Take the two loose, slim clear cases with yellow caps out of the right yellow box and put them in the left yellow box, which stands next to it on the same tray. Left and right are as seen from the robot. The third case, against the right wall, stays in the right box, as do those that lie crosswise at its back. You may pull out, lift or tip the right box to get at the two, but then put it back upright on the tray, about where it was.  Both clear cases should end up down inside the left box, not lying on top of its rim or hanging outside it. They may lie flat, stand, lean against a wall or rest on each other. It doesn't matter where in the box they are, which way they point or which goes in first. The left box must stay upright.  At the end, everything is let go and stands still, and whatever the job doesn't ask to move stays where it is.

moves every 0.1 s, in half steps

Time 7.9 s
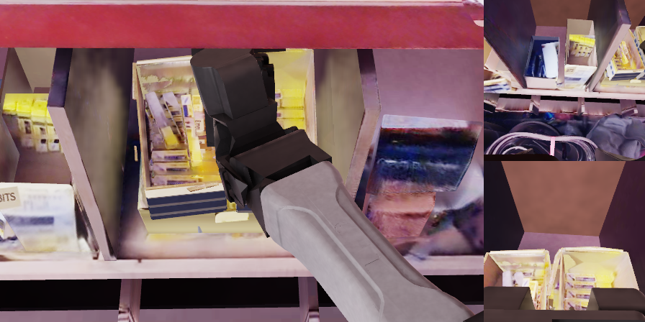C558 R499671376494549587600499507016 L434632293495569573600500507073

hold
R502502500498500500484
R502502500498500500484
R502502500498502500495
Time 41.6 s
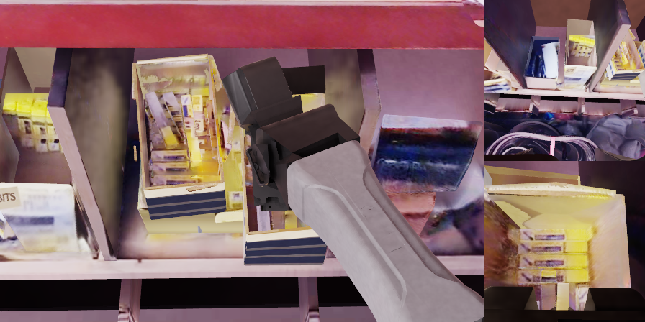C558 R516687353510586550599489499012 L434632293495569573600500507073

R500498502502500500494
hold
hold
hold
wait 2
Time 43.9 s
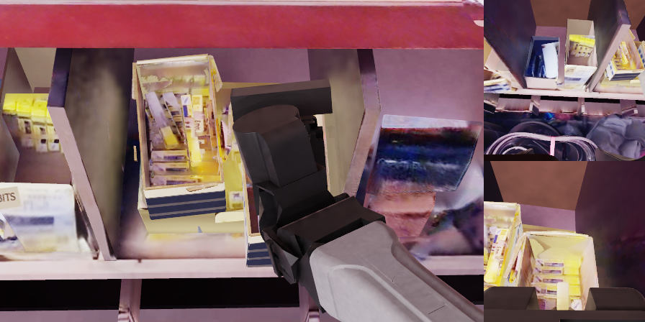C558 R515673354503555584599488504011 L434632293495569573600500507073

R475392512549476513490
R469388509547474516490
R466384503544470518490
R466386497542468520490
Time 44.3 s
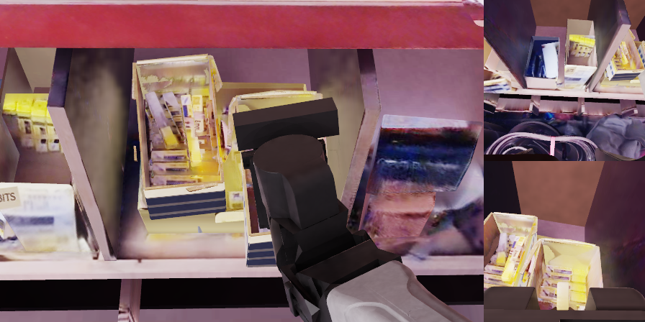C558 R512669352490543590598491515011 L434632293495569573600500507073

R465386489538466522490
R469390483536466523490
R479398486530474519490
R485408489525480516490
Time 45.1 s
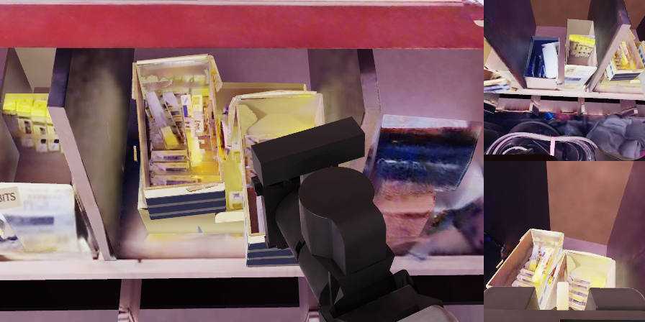C558 R508662347469531590594499533011 L434632293495569573600500507073

R496434500515494507490
R498436502514496505490
R500438502514498505490
R502438502512498505490
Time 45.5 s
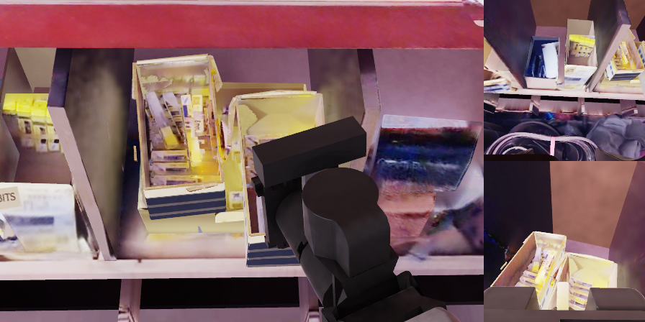C558 R508660346467529590594500534011 L434632293495569573600500507073

R502446502512500505490
R500462502508500503490
R500486502
R500506500
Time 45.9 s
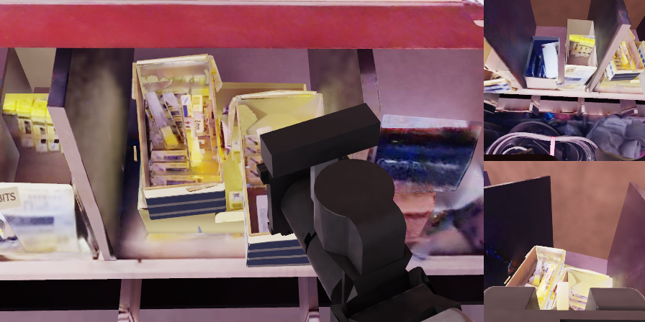C558 R508653347466523591594500535011 L434632293495569573600500507073

R500510500
R498510500
R500510500
R500510500
R498510500
R500510500
R500510500
R500510500
R500510500
R500508500
R500508500
R500506500
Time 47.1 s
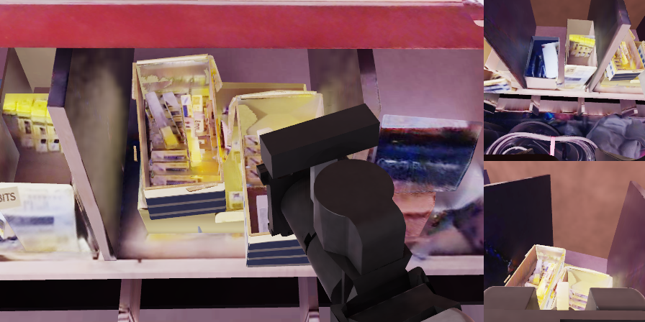C558 R508653347466524591594500535011 L434632293495569573600500507073

R498504500
hold
hold
hold
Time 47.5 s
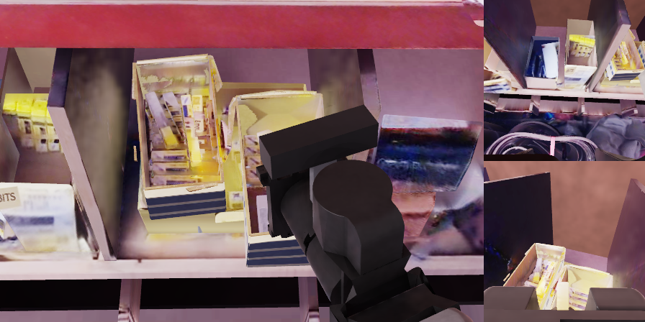C558 R508654347467524591594500535011 L434632293495569573600500507073

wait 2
R471510505497498508490
R445522511495496514490
R449518509495498514490
R435514512495496514490
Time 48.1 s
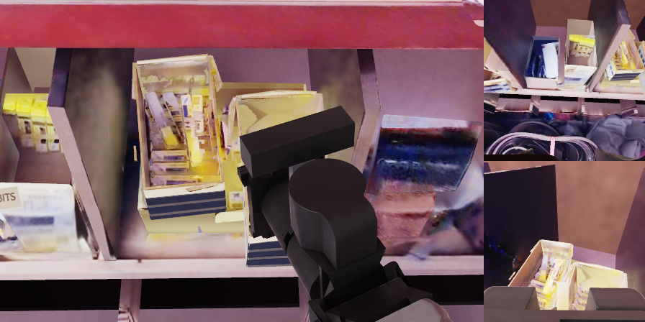C558 R502659348464527589593503536011 L434632293495569573600500507073

R428502517497496516490
R442492523499498514490
R435500526497498510490
R429512529494496503490
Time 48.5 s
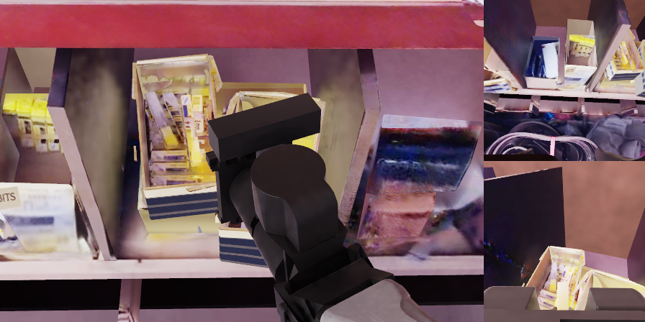C558 R494658353463525589593506537011 L434632293495569573600500507073

R439512524494498503490
R445522527492498497490
R457528532491500491490
R465540547485502487490
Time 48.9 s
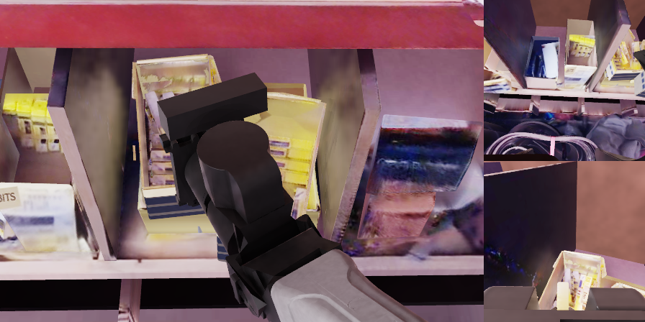C558 R483660359460527588591505540011 L434632293495569573600500507073

R476552542482504482490
R492552523482504482490
R501560508476504482490
R504560500474504481490
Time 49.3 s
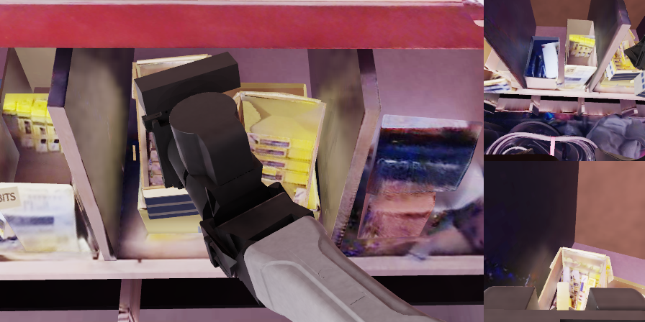C558 R481667365463536586592502539011 L434632293495569573600500507073

R502554502475504484490
R504544498479502486490
R507542495477504488490
R506538497477504488490
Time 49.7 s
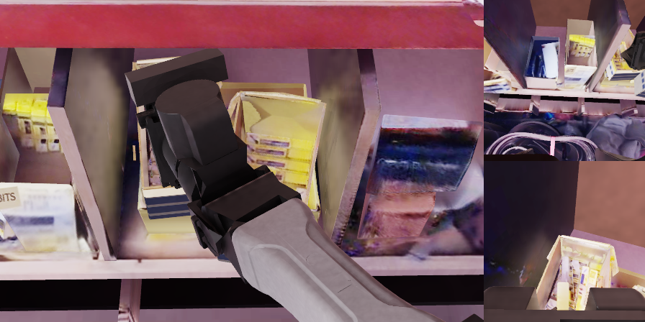C558 R480672366466546582593500538011 L434632293495569573600500507073

R506534499479504490490
R508532497481504492490
R508532497481506492490
R502530500480506494490
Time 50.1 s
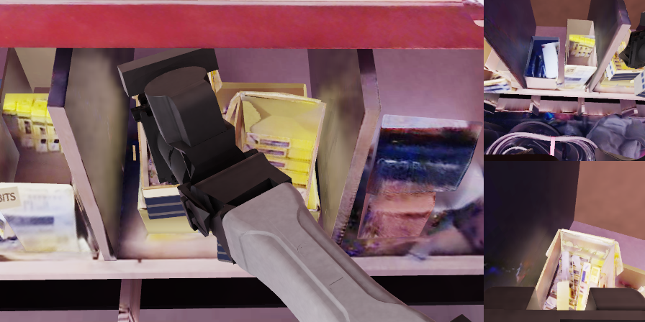C558 R480674367468553579593499538011 L434632293495569573600500507073

R500526502482506496490
R504524496484506499490
R507522489486504499490
R507518489490504499490
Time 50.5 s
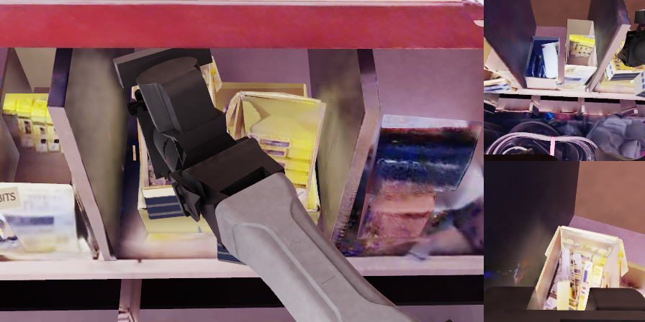C558 R480676367470558576593500537011 L434632293495569573600500507073

R503512492494504501490
R500508498
R500506498
R500506498
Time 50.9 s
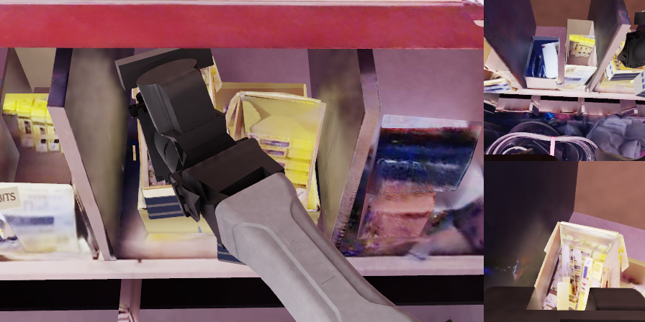C558 R480677367471559575593501536011 L434632293495569573600500507073

R500504500
hold
hold
hold
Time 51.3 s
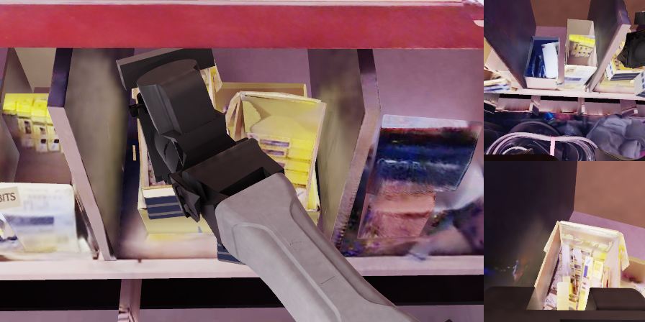C558 R480677367471559575594502535011 L434632293495569573600500507073

hold
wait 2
R500500500500500500514
R500500500500500500509
R500500500500500500509
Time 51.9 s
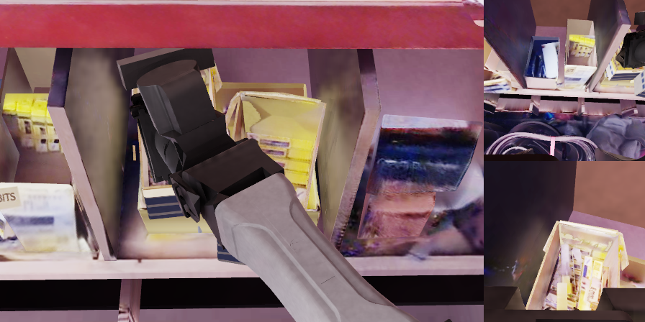C558 R480677367471559575594501535025 L434632293495569573600500507073

R500500500500500500495
hold
hold
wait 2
R497460508514498503500
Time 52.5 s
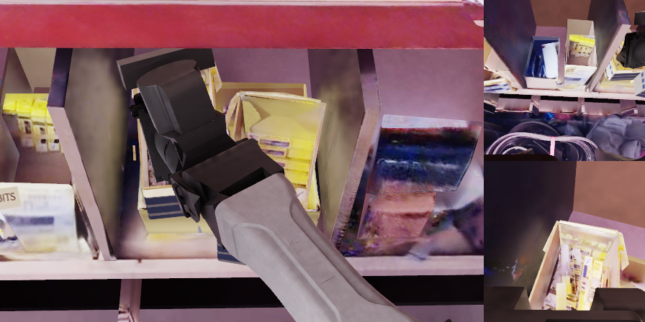C558 R480677367471559575594501535019 L434632293495569573600500507073

R493420513527496509500
R495398508535496511500
R495362508545496514500
R496352498547494516500
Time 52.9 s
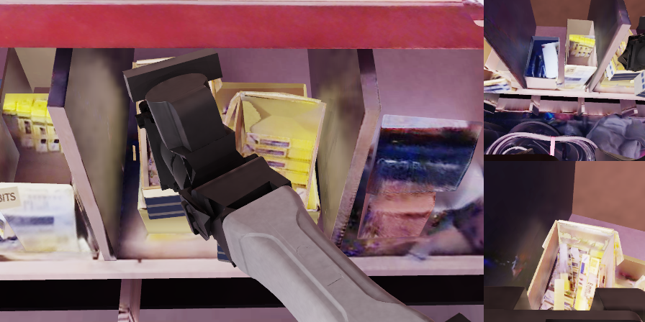C558 R481676365470554579594501535019 L434632293495569573600500507073

R497352494548494519500
R500366482544494518500
R503380472543494516500
R519400466535498513500
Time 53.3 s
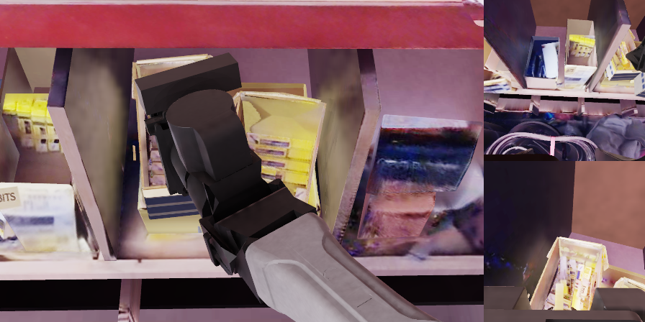C558 R484666360466541584593501537019 L434632293495569573600500507073

R534414461531504511500
R554426465523508508500
R559434471518512506500
R556438479514512503500
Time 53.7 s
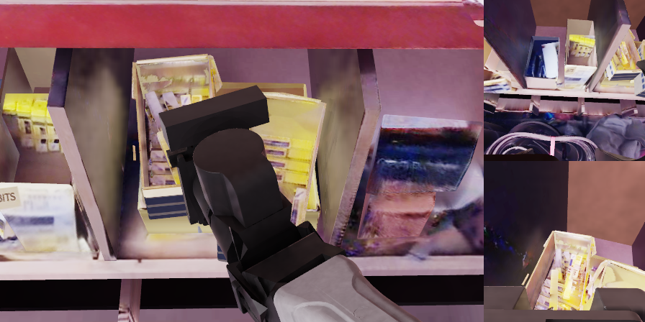C558 R490665353468538587594500534019 L434632293495569573600500507073

R547440490512510503500
R547448494510510503500
R543456494506508503500
R539460492504508502500
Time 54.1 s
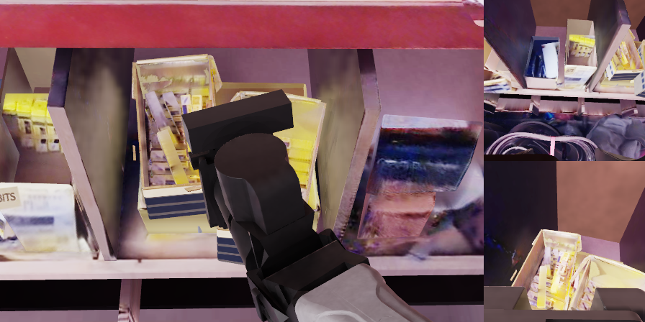C558 R496664352472538588595499530019 L434632293495569573600500507073

R533462491504506502500
R531464489502506502500
R529468487
R529470487500506500500
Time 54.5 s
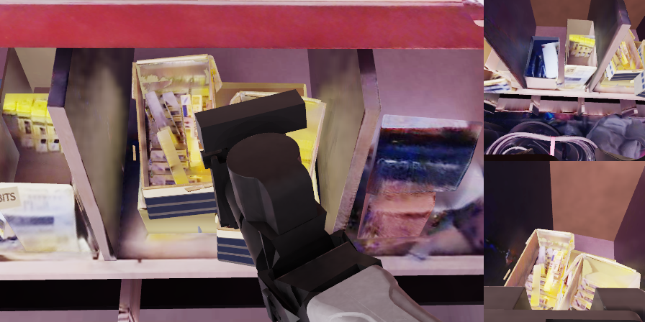C558 R499663351474539589596499528019 L434632293495569573600500507073

R531472487
R527472487
R523470488
R517470492
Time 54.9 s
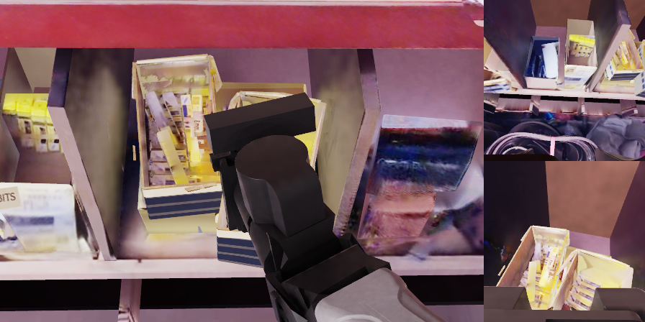C558 R501664350476540588596499527019 L434632293495569573600500507073

R513468493
R511468491
R511466493
R511468495
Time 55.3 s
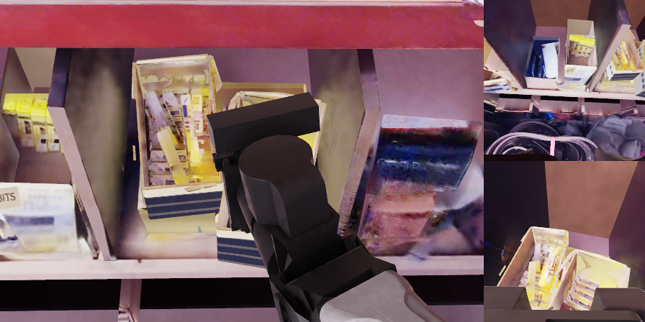C558 R502661350476539589596499526019 L434632293495569573600500507073

R508478499
R504494498
R500510498
R498514498
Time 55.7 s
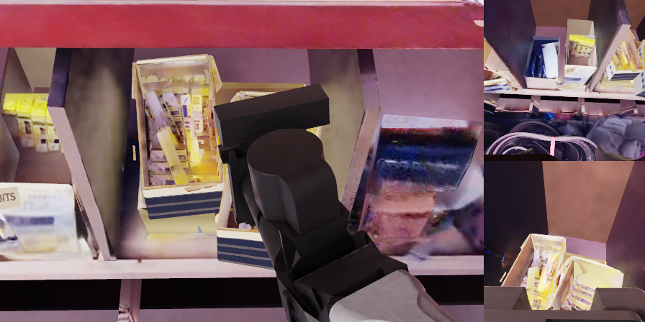C558 R503658350476537590597499526019 L434632293495569573600500507073

R498512498
R498510498
R498510498
R498508500
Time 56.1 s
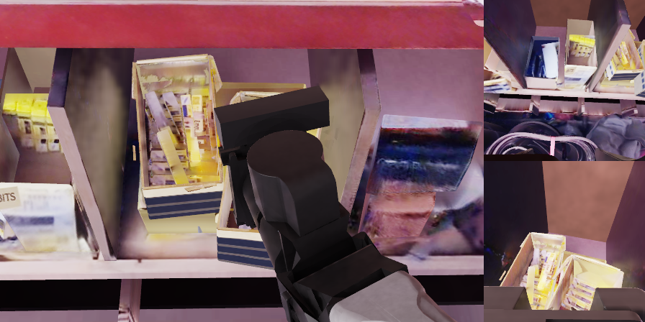C558 R503659349476538589597499526019 L434632293495569573600500507073

R498506500
R498506500
R498506500
R498506500
R498506500
R498504500
R498504500
R498504500
R500504502
R500504502
R500504502
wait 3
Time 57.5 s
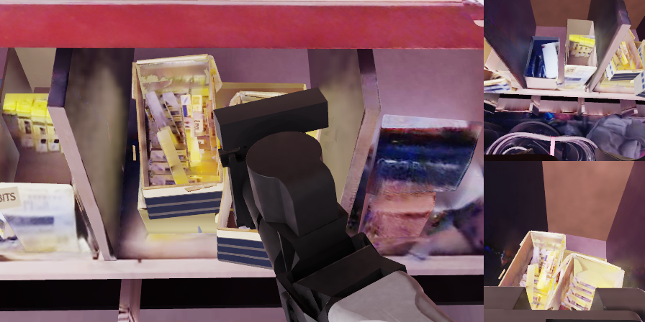C558 R503660349476538589597499526019 L434632293495569573600500507073

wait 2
R506524505484502500500
R511550509470504501500
R515564511460508502500
R523568508455510504500
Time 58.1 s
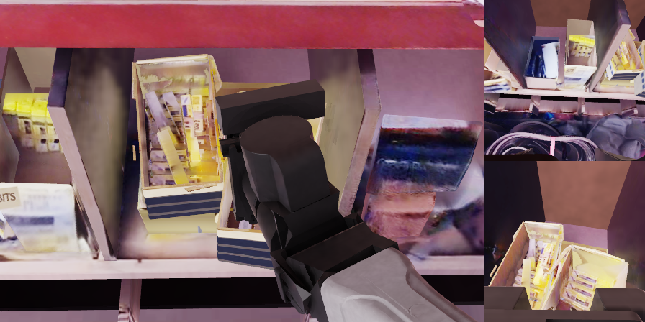C558 R504666352479549585597502523019 L434632293495569573600500507073

R520562498453512506500
R513552491453510506500
R503540486455510508500
R498534484455510508500
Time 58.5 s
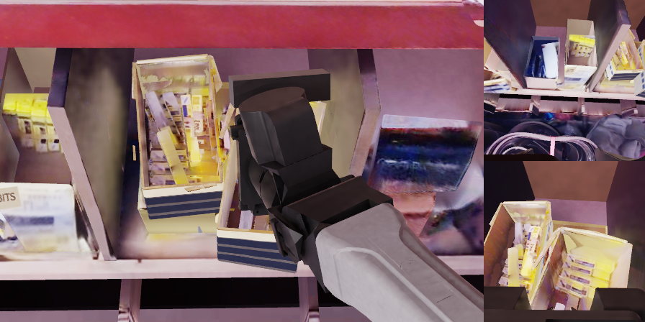C558 R505673353483565574598509515019 L434632293495569573600500507073

R498530482457512508500
R500528482459514508500
R504526478461514506500
R506522478463514507500
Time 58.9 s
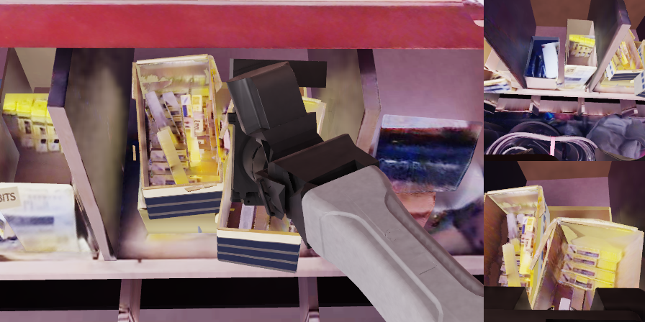C558 R504676353485576564599514507019 L434632293495569573600500507073

R506520480465514505500
R504520480469514505500
R501518486473514506500
R501518488476512504500
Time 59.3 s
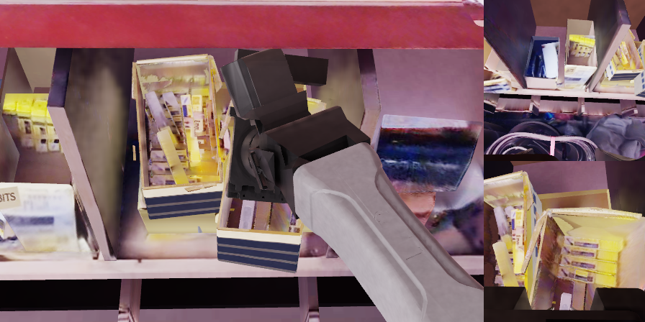C558 R503678353487583555599516498019 L434632293495569573600500507073

R503510492484508504500
R505506490488506503500
R505502488492502501500
R502498496
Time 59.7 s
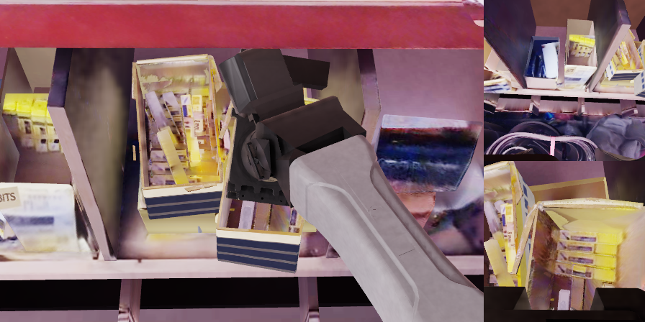C558 R504680351489586550599516494019 L434632293495569573600500507073

R500496500
R500494502
R500496504
R500496504
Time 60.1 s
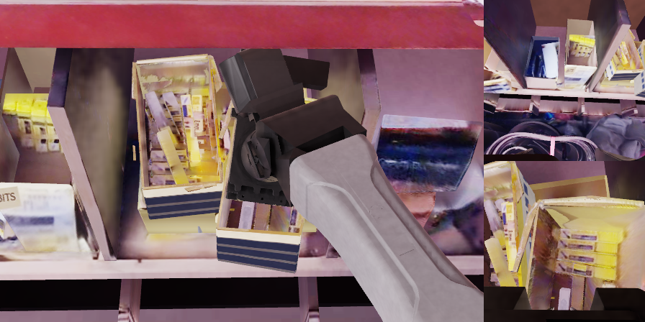C558 R503680351488586549598516494019 L434632293495569573600500507073

R502498504
hold
hold
hold
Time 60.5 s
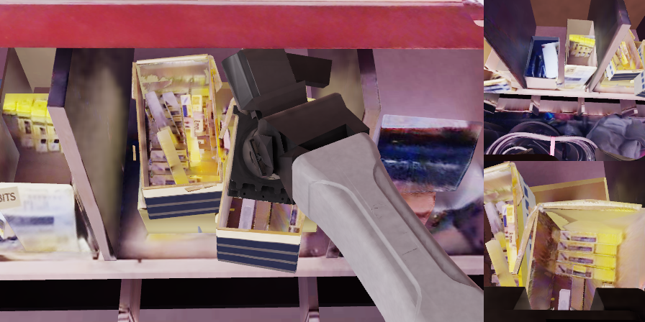C558 R504679351488586550598517494019 L434632293495569573600500507073

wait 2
R496506498498498502500
R494512495
R493522493494498503500
R493526491494498503500
R495526493494498501500
